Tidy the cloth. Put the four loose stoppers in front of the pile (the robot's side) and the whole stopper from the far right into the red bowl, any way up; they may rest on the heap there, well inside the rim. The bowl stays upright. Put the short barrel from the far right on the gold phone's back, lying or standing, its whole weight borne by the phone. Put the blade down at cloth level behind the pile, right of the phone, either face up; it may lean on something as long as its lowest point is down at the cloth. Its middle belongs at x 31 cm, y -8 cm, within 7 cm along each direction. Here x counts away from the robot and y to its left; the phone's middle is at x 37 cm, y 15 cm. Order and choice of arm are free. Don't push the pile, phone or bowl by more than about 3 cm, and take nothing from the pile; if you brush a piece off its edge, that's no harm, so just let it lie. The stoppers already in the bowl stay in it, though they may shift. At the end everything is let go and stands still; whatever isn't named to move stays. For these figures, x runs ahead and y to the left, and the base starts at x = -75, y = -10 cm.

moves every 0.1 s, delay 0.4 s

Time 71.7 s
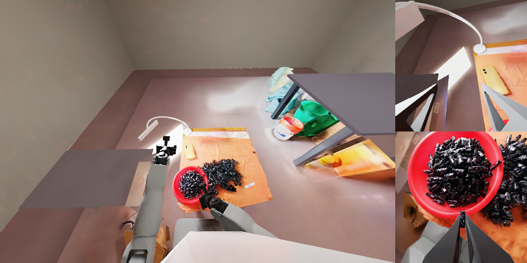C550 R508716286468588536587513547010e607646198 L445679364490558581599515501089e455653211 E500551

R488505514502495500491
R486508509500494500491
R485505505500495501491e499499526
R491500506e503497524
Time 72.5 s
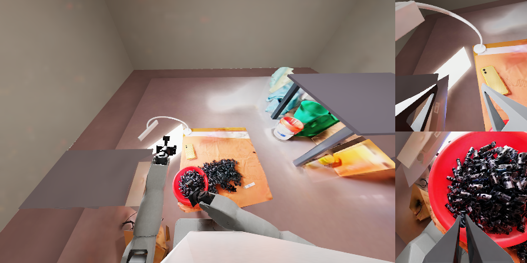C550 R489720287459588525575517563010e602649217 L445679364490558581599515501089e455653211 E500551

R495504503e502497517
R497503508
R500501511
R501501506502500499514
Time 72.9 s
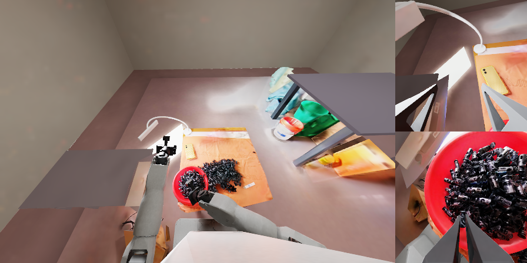C550 R490722289460588526576516563010e602648221 L445679364490558581599515501089e455653211 E500551

R500498503501500500513e502498506
R500497504501500500511e502498506
R500498505
R501498505
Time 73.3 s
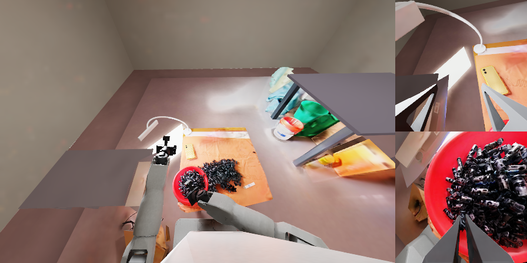C550 R488724289459588525575517564011e602648225 L445679364490558581599515501089e455653211 E500551

R500499502
hold
hold
hold
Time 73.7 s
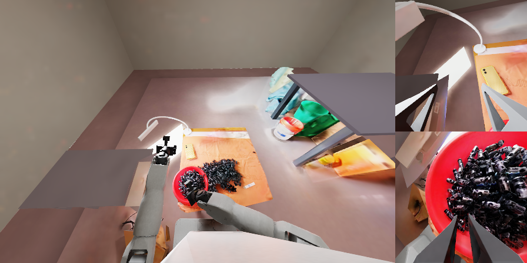C550 R488724289459588525575516565021e602648226 L445679364490558581599515501089e455653211 E500551

hold
hold
hold
R506488501500499500500
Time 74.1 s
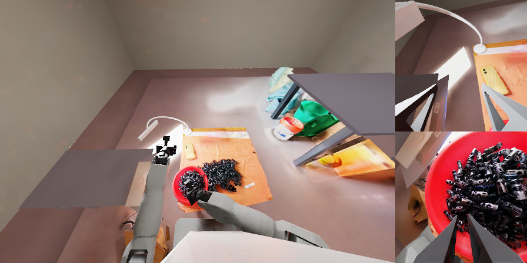C550 R488724290459587526575516565021e602648226 L445679364490558581599515501089e455653211 E500551

R511476502500497499500
R518470503500493499515
R522470507500492498515e532483525
R529475508500491498509e537478530
R533478510501491497500
R536484510501491497500
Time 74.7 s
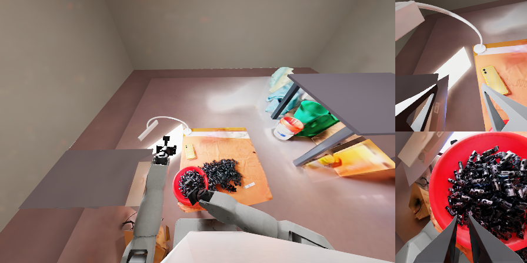C550 R490718289459588524573516567024e606646227 L445679364490558581599515501089e455653211 E500551

R536488507500491497500e537471527
R537493505500491497500e537467529
R539493510500491498500e536465527
R542493516501492497500
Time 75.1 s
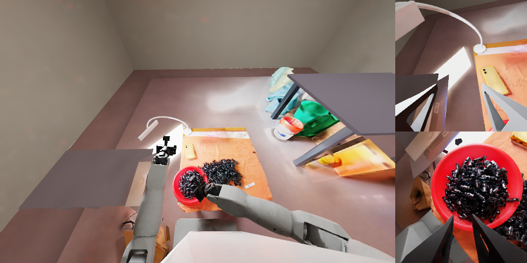C550 R500709292458589519564515575035e619638236 L445679364490558581599515501089e455653211 E500551

R541496515502492497500
R538498509501491498500
R537500505500491498500e525468516
R538499508501491497500e523468515
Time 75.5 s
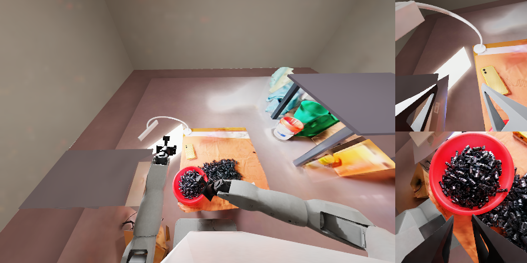C550 R513706292458590511554514583035e632627245 L445679364490558581599515501089e455653211 E500551

R539496513502491497500
R539495516502492498500
R538497511501492498500
R538500506500492497500
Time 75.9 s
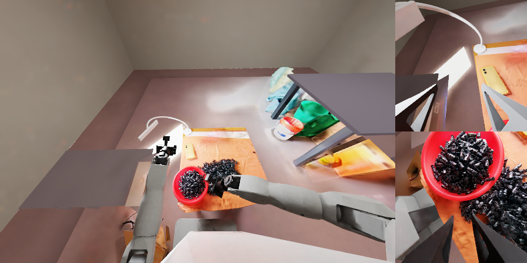C550 R527707294460591506543513589035e642616250 L445679364490558581599515501089e455653211 E500551

R539500507501492497500
R539499510501492498500
R539499510501492498500e514487489
R539499510502492497500e513491486
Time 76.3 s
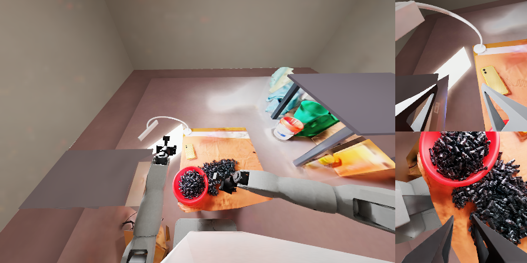C550 R541705297461592502531511595035e649606253 L445679364490558581599515501089e455653211 E500551

R538502504501492498500
R538506495498491498500
R539503502500492497500
R538498511502492497500e510492487
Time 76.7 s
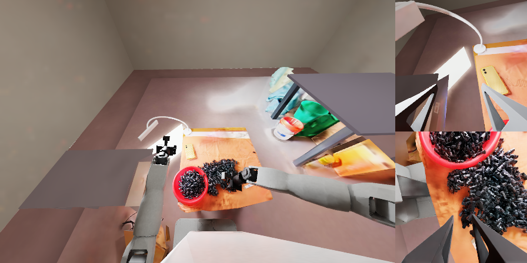C550 R554704300463593499519509598035e654599252 L445679364490558581599515501089e455653211 E500551

R537497512502492498500e509494486
R537503503500492498500
R540509491497492497500
R539505500500492498500
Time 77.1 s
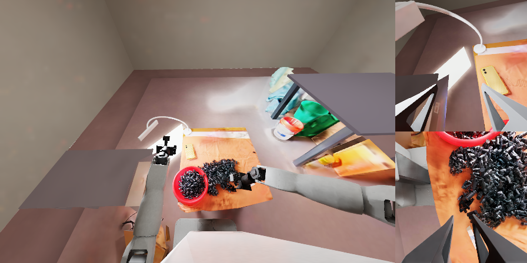C550 R570705301467594495505508600035e659594248 L445679364490558581599515501089e455653211 E500551

R538502507502492498500
R537504510502492498500e504498491
R536508507501491498500e502502491
R530521499500492498500
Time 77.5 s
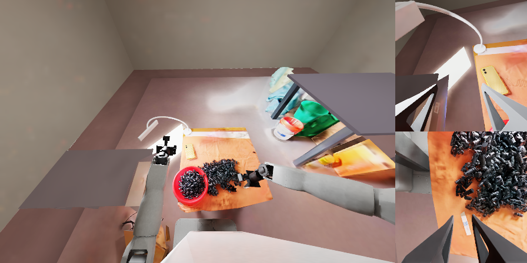C550 R584706302469595491493507600035e662591245 L445679364490558581599515501089e455653211 E500551

R525530490499492498500
R513521493499495498500
R502519497499495499500
R498520499500494500500
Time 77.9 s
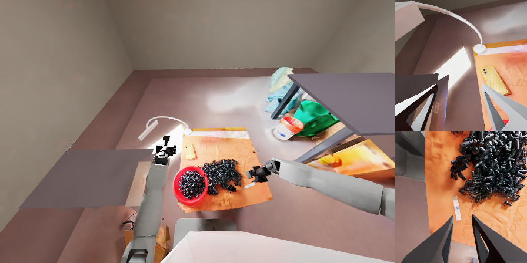C550 R597707309472596493480501598035e664589243 L445679364490558581599515501089e455653211 E500551

R499521499500495500500
R500517495500497499500
R499514495e495512497
R497512495e495512497
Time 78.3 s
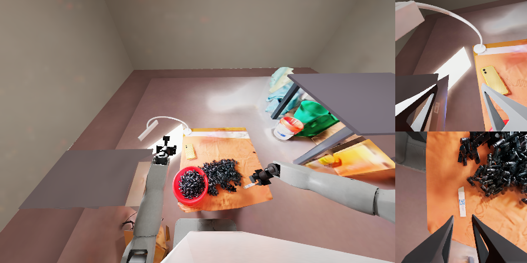C550 R604715308475596490472502596035e662592243 L445679364490558581599515501089e455653211 E500551

R496513493
R496513492
R497511494
R497510495
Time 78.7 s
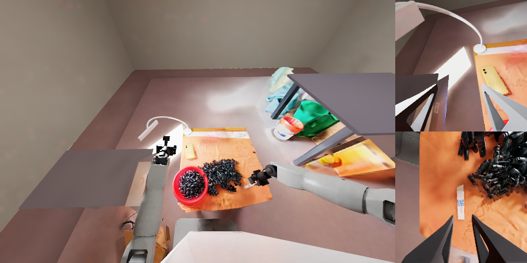C550 R605720308477597491468501595035e660595244 L445679364490558581599515501089e455653211 E500551

R497510495
R498507496
R498505496
R499503496
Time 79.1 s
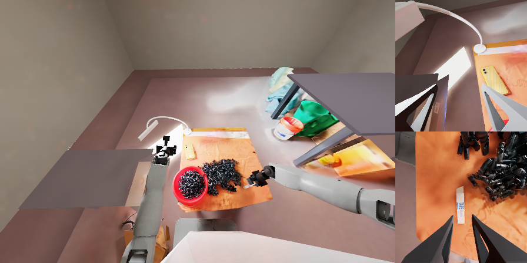C550 R604724308476597490469502595035e659598244 L445679364490558581599515501089e455653211 E500551

R499503496
R499503496
R499502496
R499502497
